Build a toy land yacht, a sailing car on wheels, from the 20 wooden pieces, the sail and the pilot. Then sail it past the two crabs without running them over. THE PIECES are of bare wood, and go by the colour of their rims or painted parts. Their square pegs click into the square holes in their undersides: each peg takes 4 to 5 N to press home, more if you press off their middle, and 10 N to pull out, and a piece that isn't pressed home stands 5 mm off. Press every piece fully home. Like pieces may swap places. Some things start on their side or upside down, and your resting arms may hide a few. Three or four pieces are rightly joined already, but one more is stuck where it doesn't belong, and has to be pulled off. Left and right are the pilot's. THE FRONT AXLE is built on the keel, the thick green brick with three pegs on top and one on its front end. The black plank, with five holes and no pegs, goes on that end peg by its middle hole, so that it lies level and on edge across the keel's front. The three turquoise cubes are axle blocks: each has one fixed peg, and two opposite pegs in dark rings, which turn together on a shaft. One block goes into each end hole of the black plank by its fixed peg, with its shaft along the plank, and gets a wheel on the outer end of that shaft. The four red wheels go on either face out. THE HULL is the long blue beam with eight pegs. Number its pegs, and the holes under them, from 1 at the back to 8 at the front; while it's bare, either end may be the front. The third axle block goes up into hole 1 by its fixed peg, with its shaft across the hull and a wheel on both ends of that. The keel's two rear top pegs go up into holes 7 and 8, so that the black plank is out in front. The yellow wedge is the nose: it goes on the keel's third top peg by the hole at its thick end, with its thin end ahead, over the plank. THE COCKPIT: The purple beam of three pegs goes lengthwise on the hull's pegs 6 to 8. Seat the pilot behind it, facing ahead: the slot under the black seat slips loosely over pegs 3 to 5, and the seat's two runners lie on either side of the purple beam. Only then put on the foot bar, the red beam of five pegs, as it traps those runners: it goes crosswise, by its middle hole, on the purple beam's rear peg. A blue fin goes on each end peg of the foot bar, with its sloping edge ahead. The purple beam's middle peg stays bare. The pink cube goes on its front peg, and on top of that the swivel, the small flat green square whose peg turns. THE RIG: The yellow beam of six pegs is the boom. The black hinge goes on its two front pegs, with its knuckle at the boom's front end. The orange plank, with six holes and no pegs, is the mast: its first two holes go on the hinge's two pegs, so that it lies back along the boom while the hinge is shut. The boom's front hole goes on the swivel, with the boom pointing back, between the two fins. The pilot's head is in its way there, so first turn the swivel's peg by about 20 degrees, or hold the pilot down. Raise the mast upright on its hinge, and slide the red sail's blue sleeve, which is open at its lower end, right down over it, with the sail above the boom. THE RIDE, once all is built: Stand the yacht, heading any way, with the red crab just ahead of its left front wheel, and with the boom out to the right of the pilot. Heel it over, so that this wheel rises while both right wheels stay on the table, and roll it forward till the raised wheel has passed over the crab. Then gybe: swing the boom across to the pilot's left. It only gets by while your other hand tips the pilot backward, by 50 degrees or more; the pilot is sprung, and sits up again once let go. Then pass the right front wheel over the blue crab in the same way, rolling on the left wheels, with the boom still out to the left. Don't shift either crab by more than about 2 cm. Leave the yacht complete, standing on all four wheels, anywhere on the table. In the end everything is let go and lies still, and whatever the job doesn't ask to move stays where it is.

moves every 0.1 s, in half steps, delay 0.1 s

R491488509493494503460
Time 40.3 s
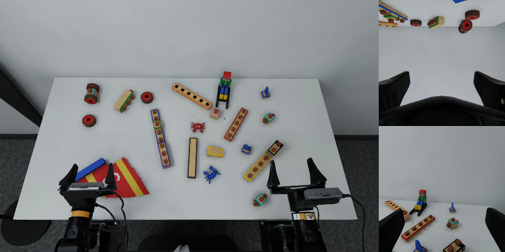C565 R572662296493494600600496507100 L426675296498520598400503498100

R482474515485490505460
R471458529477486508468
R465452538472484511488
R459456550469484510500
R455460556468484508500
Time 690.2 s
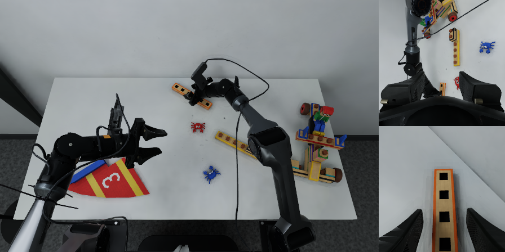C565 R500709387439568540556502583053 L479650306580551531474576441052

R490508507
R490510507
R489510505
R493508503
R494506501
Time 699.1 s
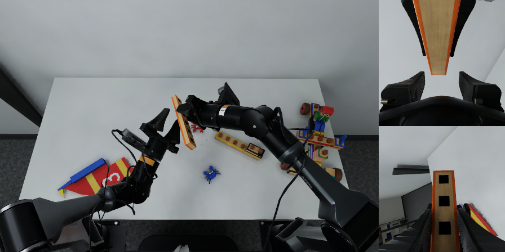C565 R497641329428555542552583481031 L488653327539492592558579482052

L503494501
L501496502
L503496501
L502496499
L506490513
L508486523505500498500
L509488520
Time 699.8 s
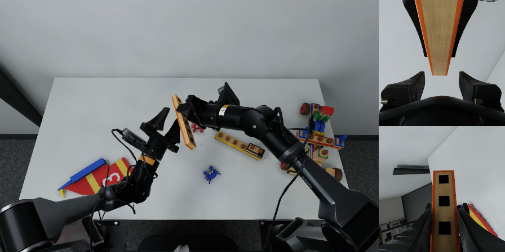C565 R497641329428555542552583482031 L489651328539491592559579483052

L511494519
L511494519
L511496519
L513500518
L512502517
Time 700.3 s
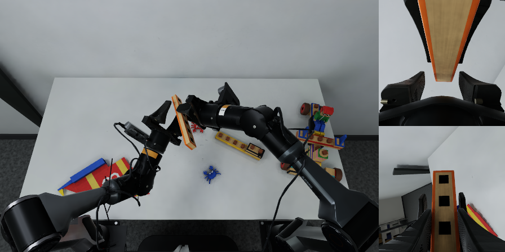C565 R497641329428555542553583482031 L490650332538488592560579485052

L511502515
L510502513
L509502511
L508504507
L506504504
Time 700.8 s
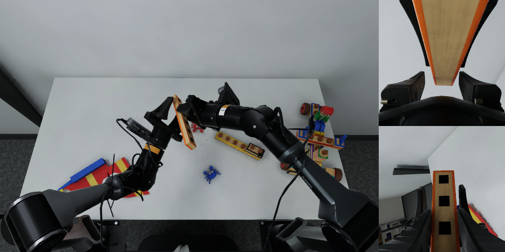C565 R497641329428555542553583482031 L491649335538488592560579485052

L505504502
L505504502
L505504502
L505504502
L504504500498502501464
L504504500498502501464
L503504501498502501479
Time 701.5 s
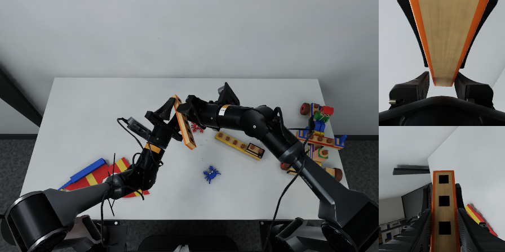C565 R497641329428555542552583482031 L492650335539489592560579484035

L501502502498500501486
L501500502498500501486
L501502502498500501486
L502502499
L502502499
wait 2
R499504498499498498523 L499500503
R499506498499498498523 L499498503499500498490
R499506498499498498515 L498496501
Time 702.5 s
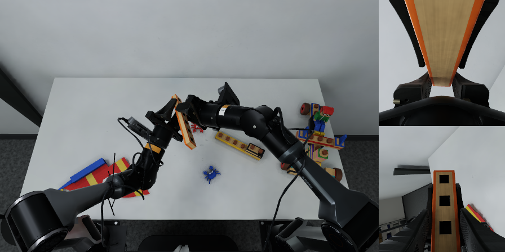C565 R497641329428555542552583482044 L492650335539490592559579483031

R499506498 L500494500
R499506498 L500494500
R499506498 L500494500
R499506498 L500494500
R499506498 L500494500
R500504500 L498494501
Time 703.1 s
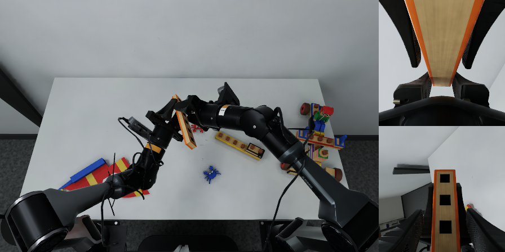C565 R497641329428555542553583483052 L492650335539490592559579483031

R500504500 L497496499
R500504500
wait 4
R523486492 L510502498504504509490
R546468481500502500500 L520506495507508516490
R548464480 L520508495506508519490
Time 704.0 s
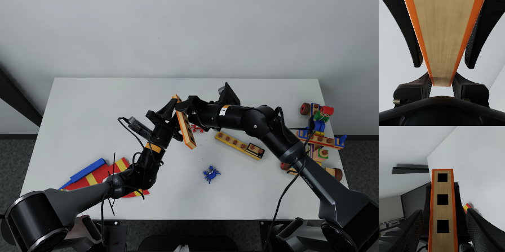C565 R498641328428556541553583482052 L493650335540490591559579483031

R556456497511506499500 L528516494507510525490
R559456515517510499500 L535524495508514532490
R556460521519510498500 L535524495508514532490
R558462526521512497500 L540526491509516535490
R562462531523512496500 L543528489511518539490
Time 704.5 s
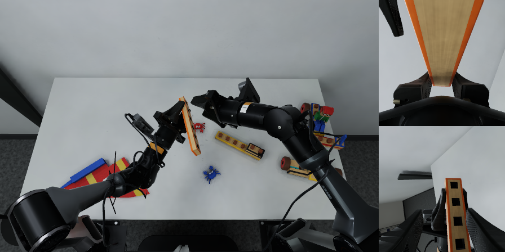C565 R509633329430552548552584484052 L497652334549491587544588484031

R546472523518510496500 L545534488513520543490
R526482513513506499500 L545538488514520544490
R511488506508504498500 L543540487514520546490
R507490506506502499500 L540540486516520545490
R507490506506502499500 L537542485516520545490
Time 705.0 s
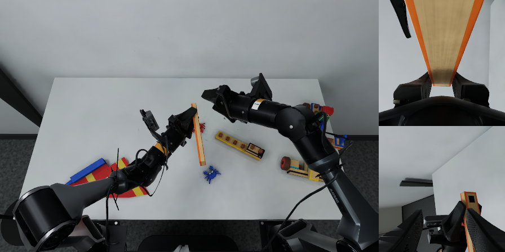C565 R515630332432550554553584488052 L504658331561499579517598488031

R507490506506502499500 L535544484518520544490
R506490504504504500500 L532546483518522544490
R504490505504504500500 L528546485518522544490
R504490505 L526548486518522544490
R504488505 L524548485520520544490
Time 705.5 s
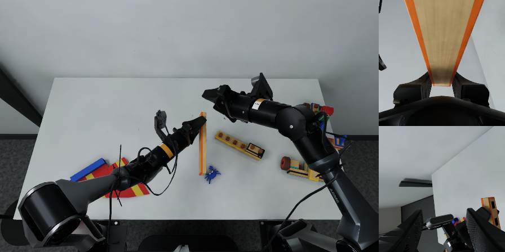C565 R515630332433550554553584488052 L509665328571509569487599500031

R503488503 L519550485519520542490
R503488503 L518550485519522542490
R503488503 L514550487519522542490
R503488503 L514552487522522543490
R503488503 L509552487522522543490
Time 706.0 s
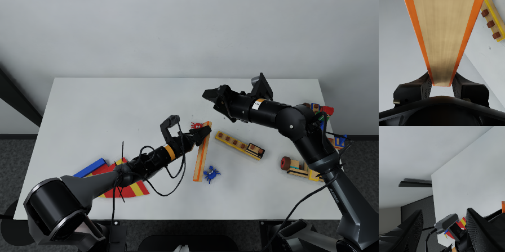C565 R515630332433550555553584488052 L512674325577521560462591517031

R502488504 L506552489521522541490
R501490502 L501552488521522541490
R501494502 L501554488521524541490
R500494500 L499554489523524540490
R498494501 L496554491523524540490
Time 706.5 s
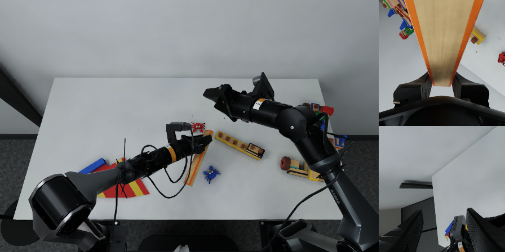C565 R516630332434550556553584488052 L512683323579534551445575537031

R498496501 L492552493523524540490
R501496502 L490552493522524538490
R501496502 L489552494522524538490
R498496501 L487552495522524538490
R498496501 L483552497522524538490
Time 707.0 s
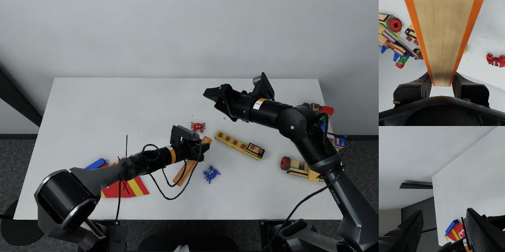C565 R516629332434550556553584488052 L511691321578546543437552558031

R498496501 L479550498522524538490
R500496500 L478550499522524538490
R498496501 L477548502522526538490
R498496501 L475548503522526538490
R498496501 L473548504524526538490
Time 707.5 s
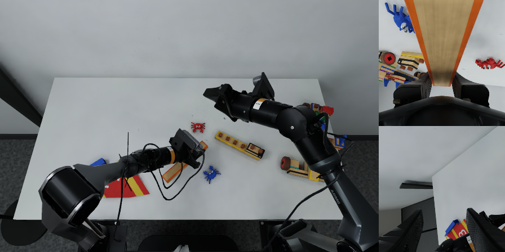C565 R516629332434550556553584488052 L507699321572559537440527575031

R500496500 L475554503522524534490
R501496502 L476556505519520531490
R501496502 L482544504512514521490
L486540504506506513490
R498496501 L491536504501500506490
